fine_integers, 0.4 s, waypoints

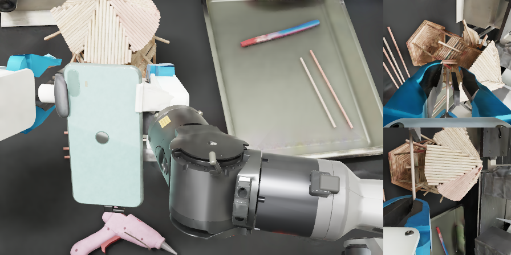R 302 -29 185, 75 4 -66, 66 -10 74, 3. L 325 94 181, 63 -40 -66, 69 -10 72, 3. Camera 5 32 697, 39 -18 -90, -19 -98 11
30239,-2893,18528,18145,16704,8504,294,32463,9407,18109,18509,14027,3667,283

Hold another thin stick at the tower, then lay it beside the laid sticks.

29729,-2721,15482,18161,16775,8550,16,32059,9473,15184,18412,14086,3715,0
